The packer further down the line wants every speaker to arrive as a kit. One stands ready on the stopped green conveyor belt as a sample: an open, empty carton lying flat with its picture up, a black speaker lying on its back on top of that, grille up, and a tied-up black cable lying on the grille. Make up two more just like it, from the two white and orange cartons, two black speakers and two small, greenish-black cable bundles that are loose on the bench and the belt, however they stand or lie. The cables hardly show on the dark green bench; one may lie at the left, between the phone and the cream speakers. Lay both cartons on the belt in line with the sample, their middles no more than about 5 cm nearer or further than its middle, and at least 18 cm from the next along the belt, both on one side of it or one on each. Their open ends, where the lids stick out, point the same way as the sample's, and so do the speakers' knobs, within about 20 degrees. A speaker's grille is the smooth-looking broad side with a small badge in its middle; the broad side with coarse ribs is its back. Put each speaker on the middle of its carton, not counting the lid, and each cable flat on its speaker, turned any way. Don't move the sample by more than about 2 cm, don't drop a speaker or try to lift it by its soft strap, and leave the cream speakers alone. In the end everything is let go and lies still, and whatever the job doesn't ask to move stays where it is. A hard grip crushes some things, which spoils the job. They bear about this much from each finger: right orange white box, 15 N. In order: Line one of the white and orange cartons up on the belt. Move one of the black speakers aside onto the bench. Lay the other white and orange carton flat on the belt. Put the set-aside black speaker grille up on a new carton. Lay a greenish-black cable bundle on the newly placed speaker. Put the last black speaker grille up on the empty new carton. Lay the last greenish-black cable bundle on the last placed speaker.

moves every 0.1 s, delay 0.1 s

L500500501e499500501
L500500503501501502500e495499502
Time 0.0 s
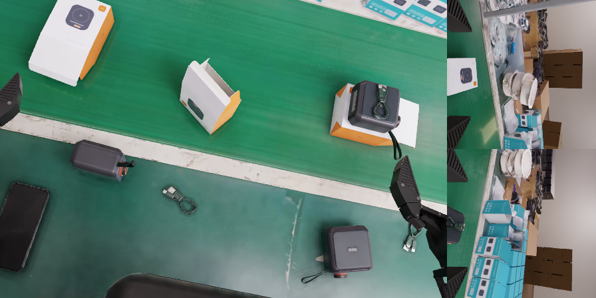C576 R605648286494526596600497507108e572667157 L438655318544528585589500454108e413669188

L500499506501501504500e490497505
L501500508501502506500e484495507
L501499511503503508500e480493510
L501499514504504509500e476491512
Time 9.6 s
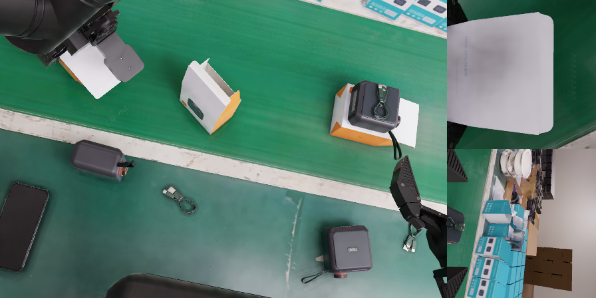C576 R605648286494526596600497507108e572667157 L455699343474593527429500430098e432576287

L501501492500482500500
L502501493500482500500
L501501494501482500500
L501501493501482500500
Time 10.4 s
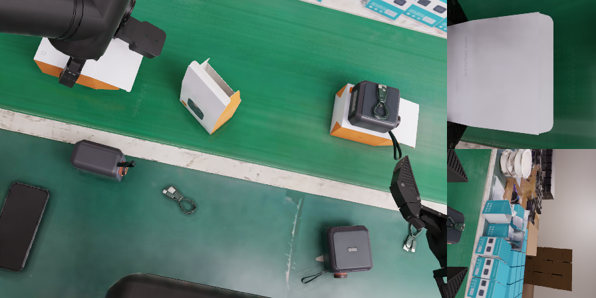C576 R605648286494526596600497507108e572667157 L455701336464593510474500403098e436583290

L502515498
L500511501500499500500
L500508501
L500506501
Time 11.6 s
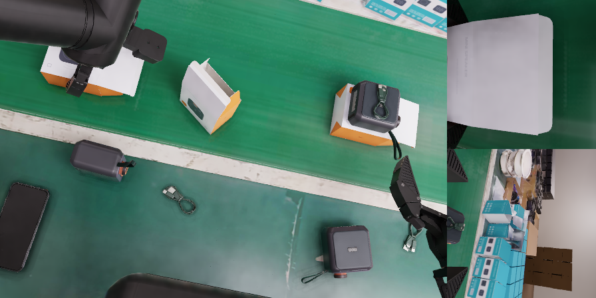C576 R605648286494526596600497507108e572667157 L455710336463593508479500402105e437591292

hold
hold
hold
hold
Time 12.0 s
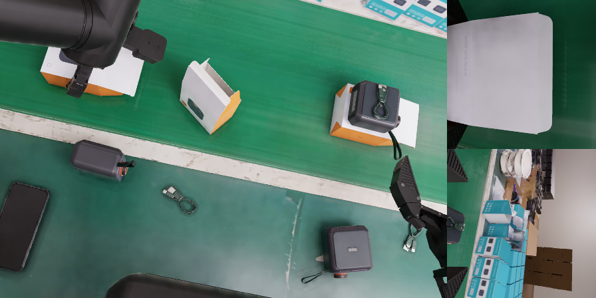C576 R605648286494526596600497507108e572667157 L455710335463593507479500402108e437591292

hold
hold
hold
hold
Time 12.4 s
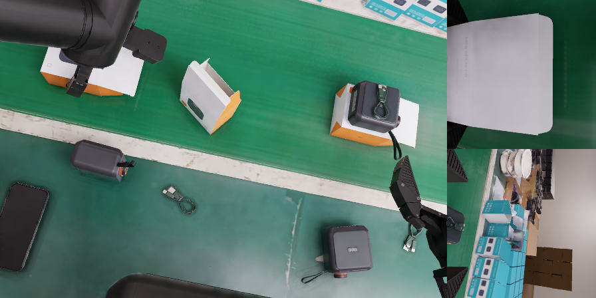C576 R605648286494526596600497507108e572667157 L455710336463593508479500402108e437591292

L505489499
L509478498
L516463499
L519454497
L519462488
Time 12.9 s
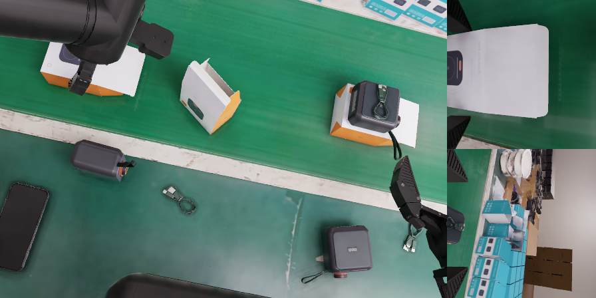C576 R605648286494526596600497507108e572667157 L458702334463593506480499402108e437586291

L516476478502502500500
L513488469501503501500
L512492467500503501500
L511495466500504501500
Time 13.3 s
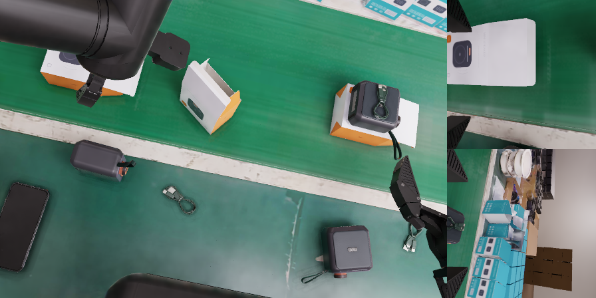C576 R605648286494526596600497507108e572667157 L465691324462592508478500402108e438578288

L507497481e498500500
L508496480e499501500
L508496471500501500500
L512496465500504500500
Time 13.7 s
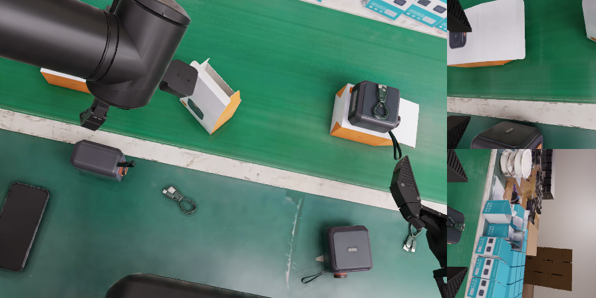C576 R605648286494526596600497507108e572667157 L468689313462592509476500403108e438577288

L508497479
L508497479500502500500e512493497
L508496472501502501500e518490496
L510494471501503501500
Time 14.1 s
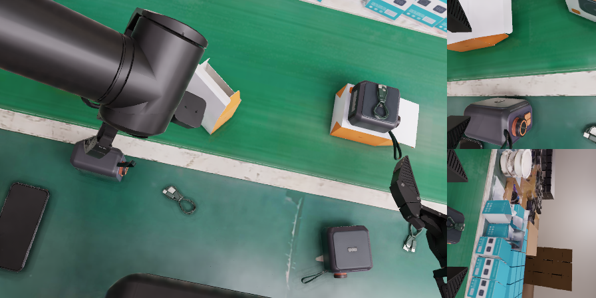C576 R605648286494526596600497507108e572667157 L471688301461592510473499404108e441577288

L507496482
L506500485501502500500e516489494
L504502482e520485492
L502500487501502501500
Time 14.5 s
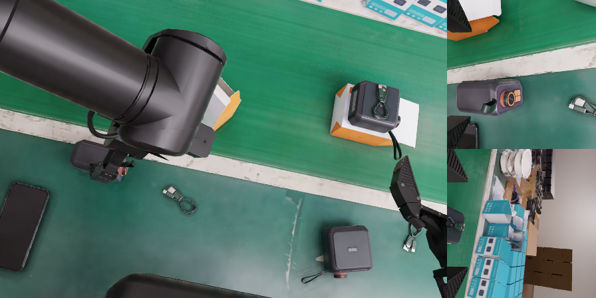C576 R605648286494526596600497507108e572667157 L474688292461592511470499404108e447574286

L502501490
L502501490501501501500
L503501492e512493495
L503500496e508493495
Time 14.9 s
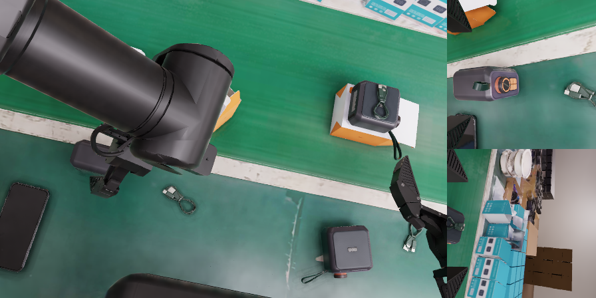C576 R605648286494526596600497507108e572667157 L475688287460591512469500405108e451572285

L500500498
L500501496
L500502495
L500502495500501500500
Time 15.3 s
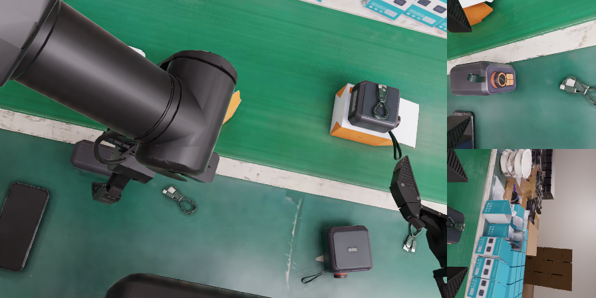C576 R605648286494526596600497507108e572667157 L475688284460591513469500405108e453570284

L500501496
hold
hold
hold
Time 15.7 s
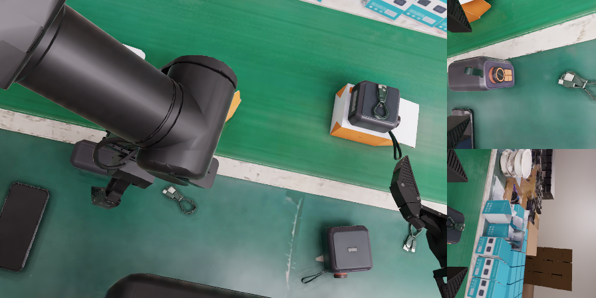C576 R605648286494526596600497507108e572667157 L475689283460591513468499405108e454570284

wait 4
L499500500500498500500
L499500500500496500500
L498504501501493500500
L497508501501492500500
L491519503500495501500
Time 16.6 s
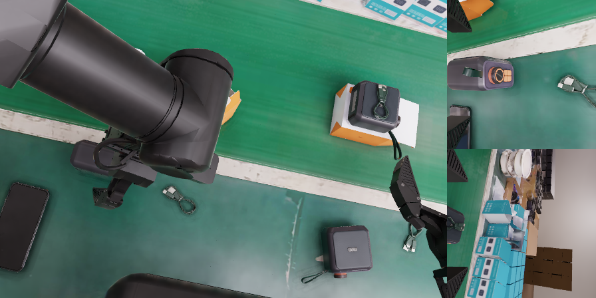C576 R605648286494526596600497507108e572667157 L475690283460591511474500403108e454571284

L486529503
L486528500e491526514
L489521499e489524512
L494515498
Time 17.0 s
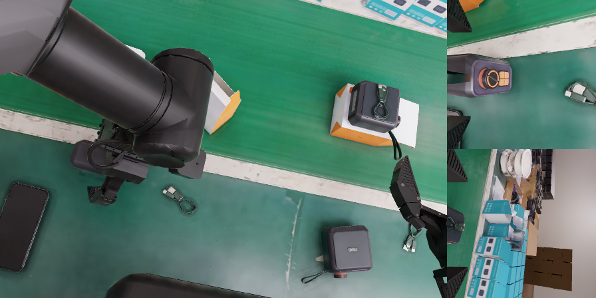C576 R605648286494526596600497507108e572667157 L470699284459590510477501403108e453577287

L495511499
L496508500
L497507500
L499504500500500500460
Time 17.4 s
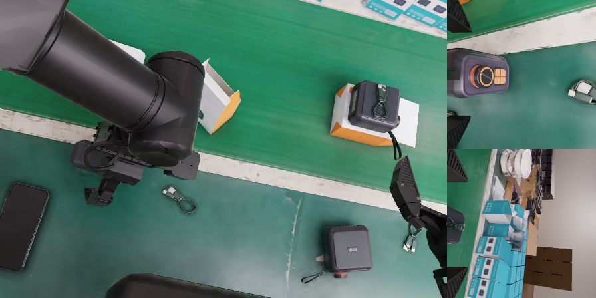C576 R605648286494526596600497507108e572667157 L468703284459591510477500403108e452582289

L499502500500499500460e495506503
L500501500500499500460e495505502
L501500498499499499460
L501500499499500499471
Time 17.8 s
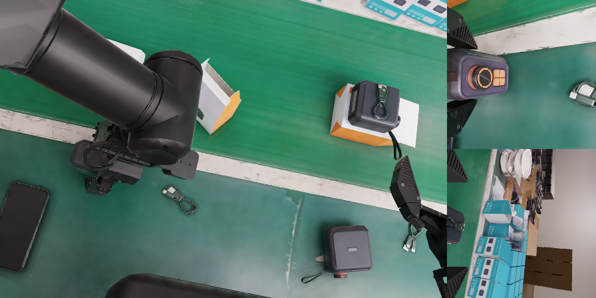C576 R605648286494526596600497507108e572667157 L468704285459591510477500403067e451583290

L500500499499500500481
L500500499500500500488
L500500499500500500488
L500500500500500500488
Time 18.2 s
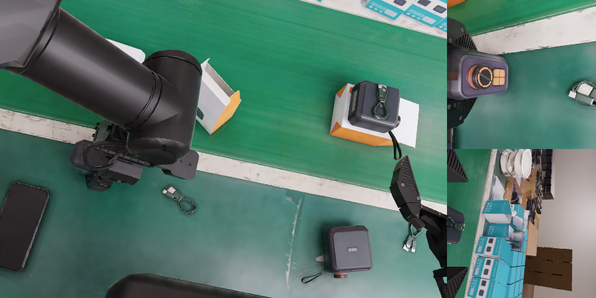C576 R605648286494526596600497507108e572667157 L468704284459591509477500403055e451583290

L500494500
L500489500
L500478501
L500471501
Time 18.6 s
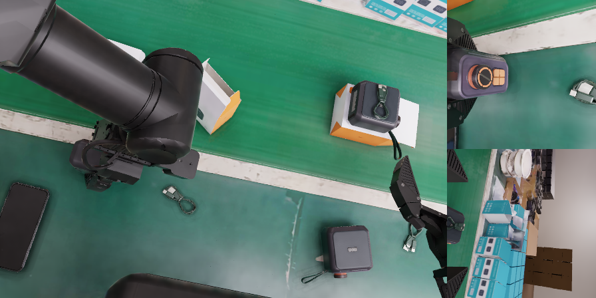C576 R605648286494526596600497507108e572667157 L468701284459591509477500403055e450581289

L501476502
L501485501
L500493500e502490495
L500497500e503492496
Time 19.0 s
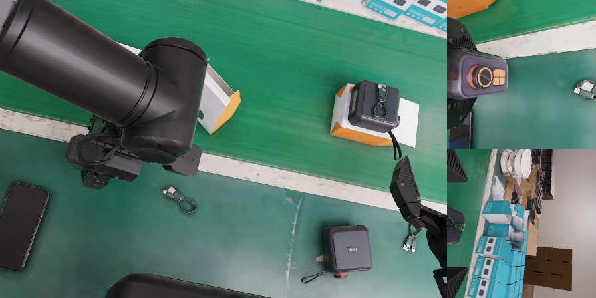C576 R605648286494526596600497507108e572667157 L468693284459591509477500403055e448576287

L498499501
L498500500
hold
hold
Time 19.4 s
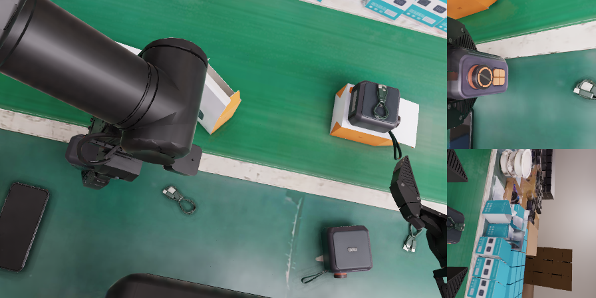C576 R605648286494526596600497507108e572667157 L468693284459591509477500403055e448574286

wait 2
L501489500
L502479499500500499490
L513481497499498493490
L520488494498497489490
L527495491497496484490e476491494
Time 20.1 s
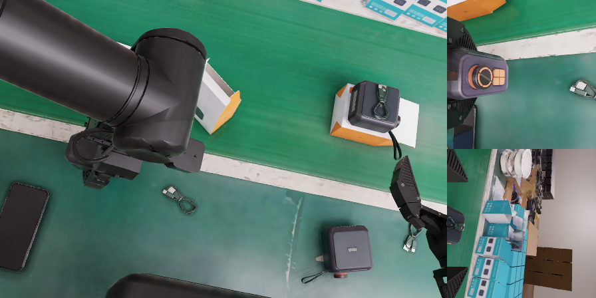C576 R605648286494526596600497507108e572667157 L471687283464593508479500402055e443571285

L532498489496495482490e473495495
L531499490497495482490
L532500488497495481490
L532500487497495481490
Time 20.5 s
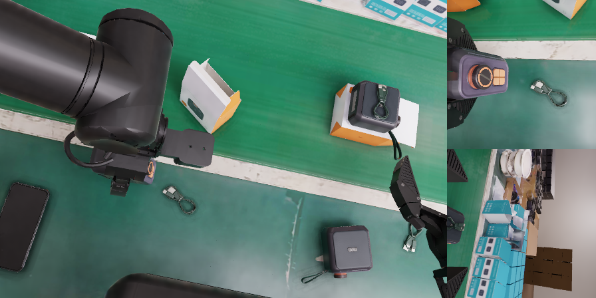C576 R605648286494526596600497507108e572667157 L484686279489599502486500401055e432570283

L533500487497495481490
L533500487498496481490
L532500487498496481490
L532499486498495481490e477518499
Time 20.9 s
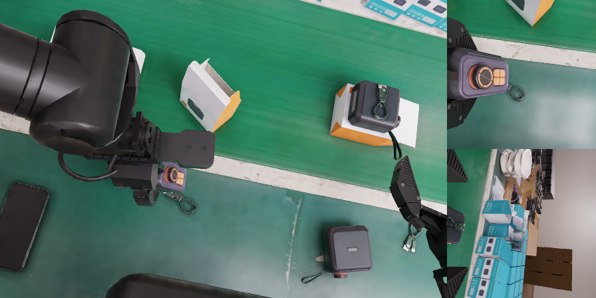C576 R605648286494526596600497507108e572667157 L498686275517599500493501400055e420576283

L533499487498495481490e480519500
L531501487499495482490
L530502486499495482490
L530501484499495482490
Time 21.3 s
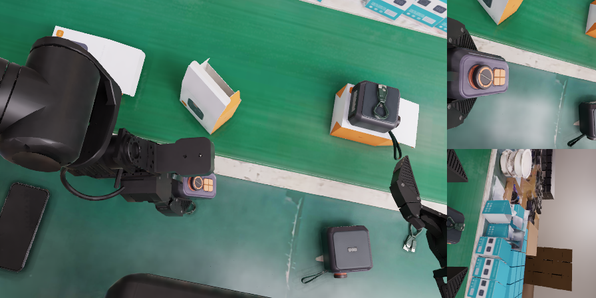C576 R605648286494526596600497507108e572667157 L512685271544590502501502400055e411585283

L531501485499495482490
L531501484499496481490
L530501484499495481490
L530502484499495482490
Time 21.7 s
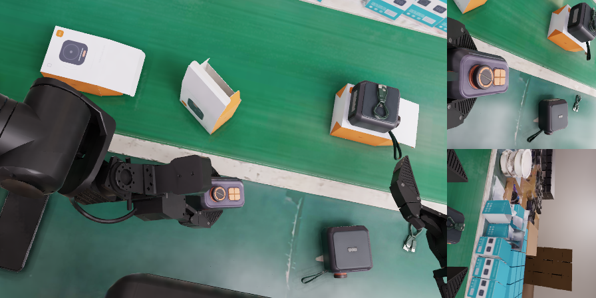C576 R605648286494526596600497507108e572667157 L526685267567574507508502400055e408600284

L530502484499495482490
L530506485500495482490
L529510485500495483490
L521521487499497488490e520543501
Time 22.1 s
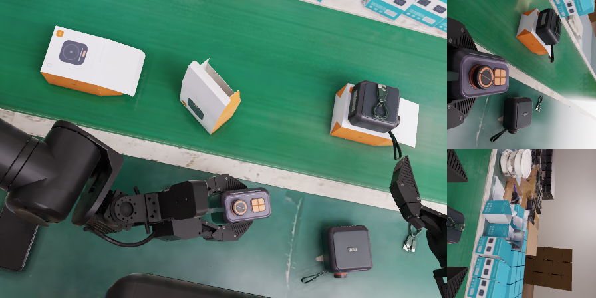C576 R605648286494526596600497507108e572667157 L539684262584553514516502401055e410617286

L513527492499498493490
L508526497500498495490
L505516497500499497490
L502514498
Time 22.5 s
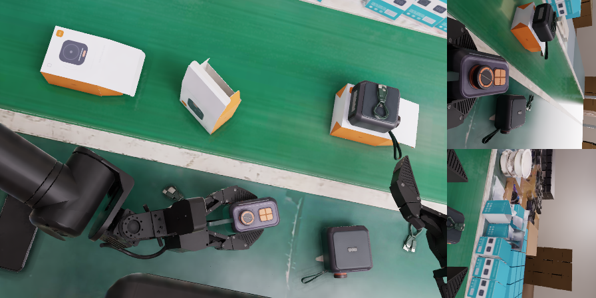C576 R605648286494526596600497507108e572667157 L545693259589543517518500402055e416631285

L502511500
L501511500
L501508499
L501506499
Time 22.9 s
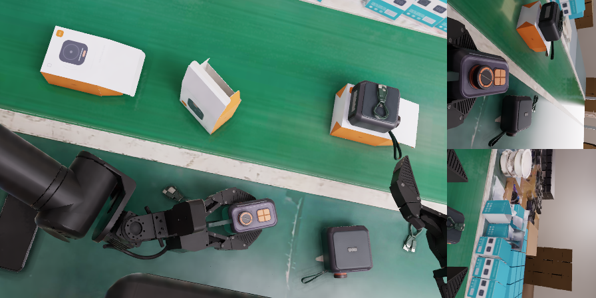C576 R605648286494526596600497507108e572667157 L545698259589543517519500402055e418634285

L500506499
L500506499
L501504498
L501503499
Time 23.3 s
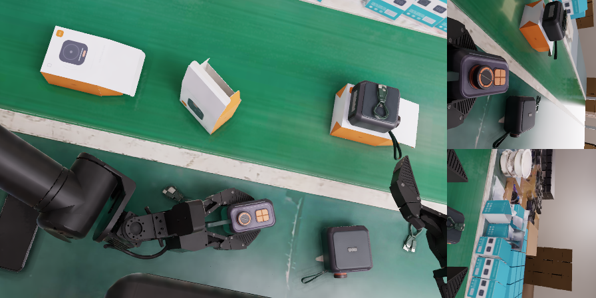C576 R605648286494526596600497507108e572667157 L545700259589543517519500402055e418636284

L501503499
L500503499500500499540
L500501498500500499540
L500501499500500500540
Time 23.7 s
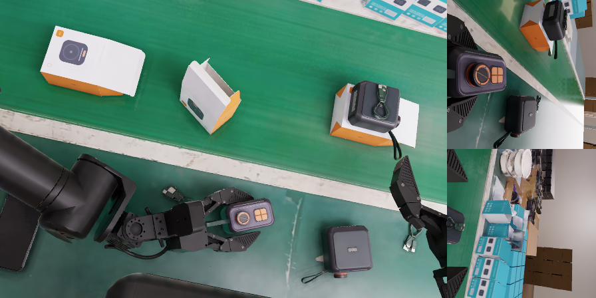C576 R605648286494526596600497507108e572667157 L545701259589542517519500402070e419636284

L500501500500500500529
L500501500500500500516
L500501500500500500508
hold
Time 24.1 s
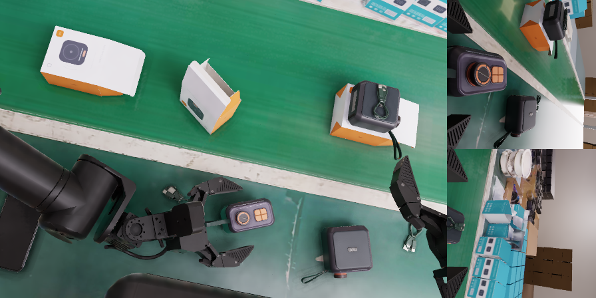C576 R605648286494526596600497507108e572667157 L545701259589542517519500402107e418637284

hold
hold
L493490499
L486480497
L477466496
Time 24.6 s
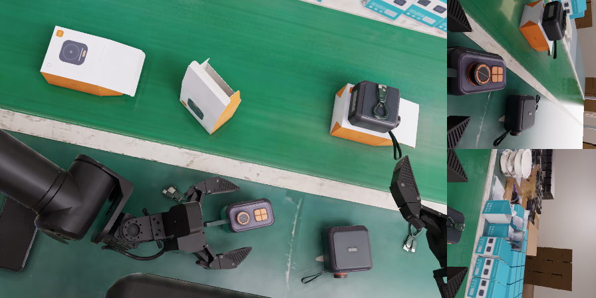C576 R605648286494526596600497507108e572667157 L543699259589542517519500402108e416635283

L470457495
L467455505500497499500
L467457513500494498500
L475473524501492497500
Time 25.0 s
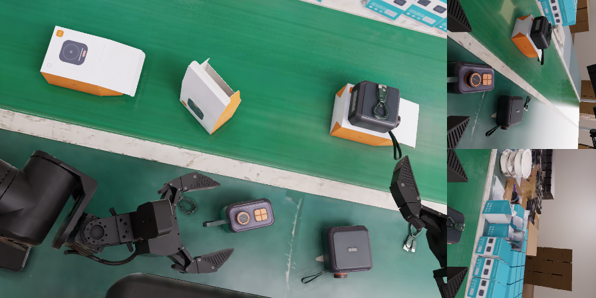C576 R605648286494526596600497507108e572667157 L531683260589542520522500402108e401624279

L484487530501491497500
L485495534501489497500
L487497535501489497500
L488501535501489498500e496498496
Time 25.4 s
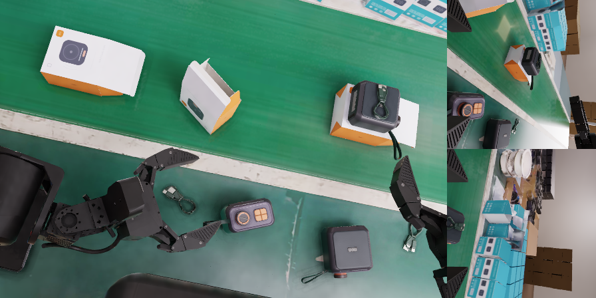C576 R605648286494526596600497507108e572667157 L524677272587537532535500406108e391620271

L489501536502489497500e499499499
L493501522501494498500
L493502522501494499500
L491500531501491498500
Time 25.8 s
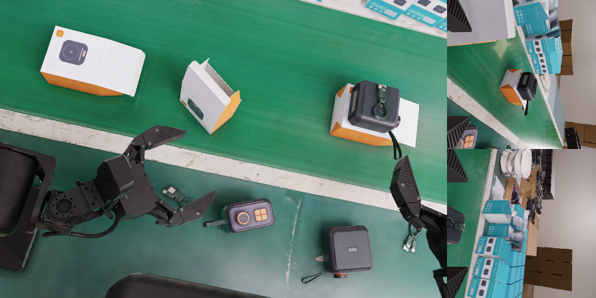C576 R605648286494526596600497507108e572667157 L520677284584533544546500411108e390620270

L489500537501489498500
L492501523501493499500
L494505522502494498500
L493510530502491497500
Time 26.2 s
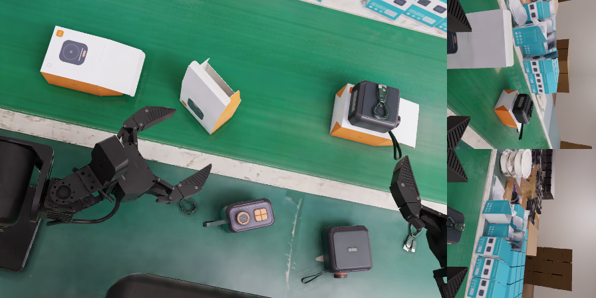C576 R605648286494526596600497507108e572667157 L517677295579530554556500417108e390621270

L492514535502490498500
L495509519501495499500
L498515513500497500500
L500520513500497499500
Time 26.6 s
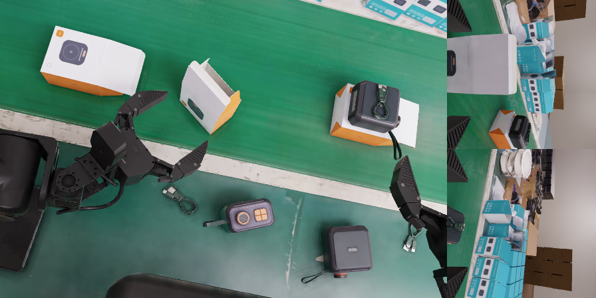C576 R605648286494526596600497507108e572667157 L515681305574527562564500423108e393625272

L500522513501497500500
L499519510501497500500
L500514508
L500509505
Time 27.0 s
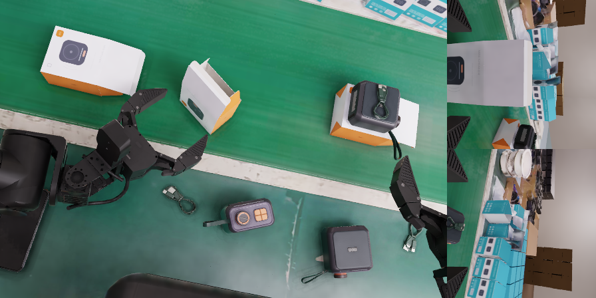C576 R605648286494526596600497507108e572667157 L515689309572526565567500426108e397630274

L500507503
L501508502
L501508502
L501506501
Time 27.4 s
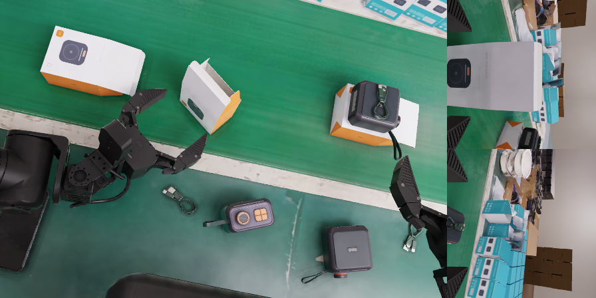C576 R605648286494526596600497507108e572667157 L515693311571526565567500426108e399632275

L501506501
L502506501
L502506502
L501503501
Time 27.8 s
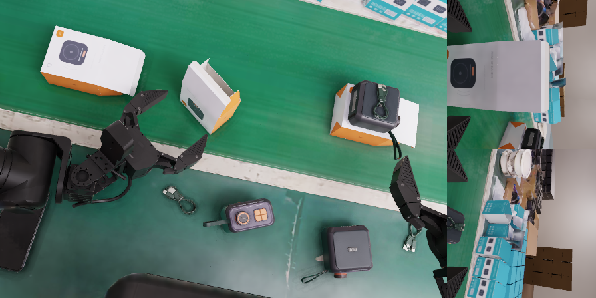C576 R605648286494526596600497507108e572667157 L515695311571526565567500426108e401633275

hold
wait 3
L501499499
L505500502
L509501505
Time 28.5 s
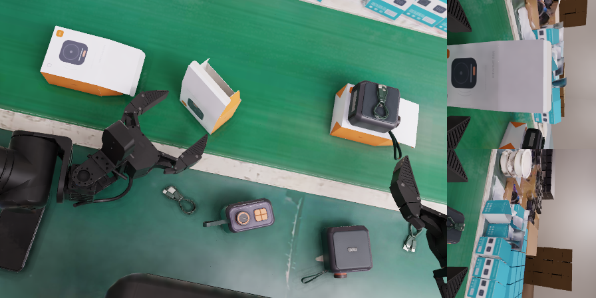C576 R605648286494526596600497507108e572667157 L516696311572526565567500426108e402634276

L515505513
L520508518
L518506517
L514504513
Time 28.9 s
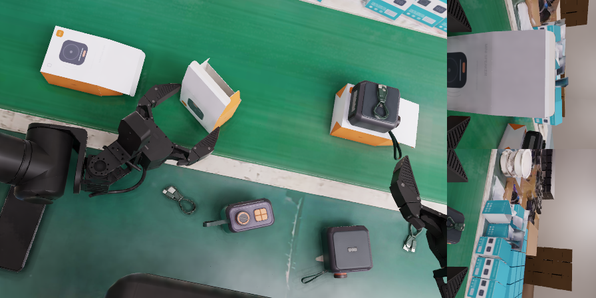C576 R605648286494526596600497507108e572667157 L522698316572526565567500426108e407636279

L509504509
L508503507
L505502506
L504501504
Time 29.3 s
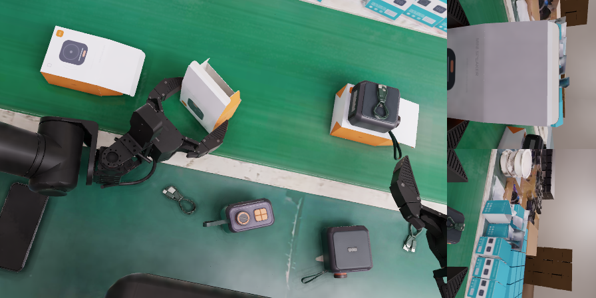C576 R605648286494526596600497507108e572667157 L526699320572526565567500426108e411637280

L502501502500500500495
L501501500500500500495
L500500500500500500495
L500500501500500500493
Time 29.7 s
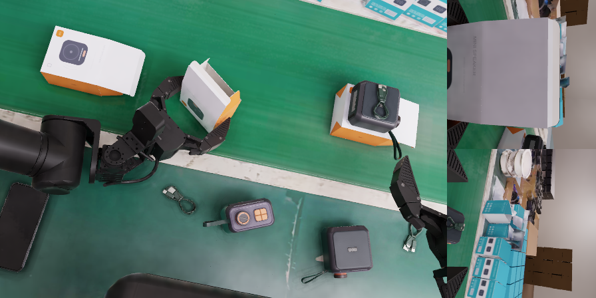C576 R605648286494526596600497507108e572667157 L527699320572526565567500426105e412638280

L500500501500500500493
L500500501500500500493
L500499500500500500493
L500500500500500500493
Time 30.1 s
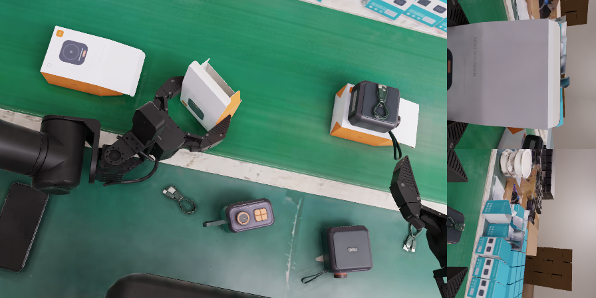C576 R605648286494526596600497507108e572667157 L527699321572526565567500426099e412638280

L500500500500500500495
L500500500500500500495
L500494500500500500506
L500488500
